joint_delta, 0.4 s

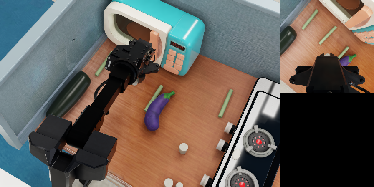R joints 10 18 5 8 54 -35, 377 87 103, 18 17 -97, 66 -75 -1, 13. Camera -11 -160 857, 42 25 -87, 51 -86 0

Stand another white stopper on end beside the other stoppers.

R404431588535492356497
